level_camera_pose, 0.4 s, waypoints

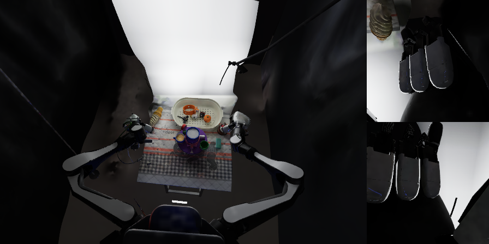R 259 1051 623, -60 58 55, -63 7 -77, 69, tips 33 120 73, 36 25 80, 22 74 7, 37 72 -7, 50 71 -23. L -196 1050 588, 58 73 37, -74 27 62, 78, tips 20 -123 81, 20 -19 83, 19 -76 9, 34 -74 0, 49 -77 -18. Camera 1162, 1 86 52, 100 -1 0
R565763406440558555437507423069t500500500i500500500m500500500r500500500l500500500 L451763397558573537426527562078t500500500i500500500m500500500r500500500l500500500

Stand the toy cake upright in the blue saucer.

R570775402433550555436500423076 L451763397558573537427527562075
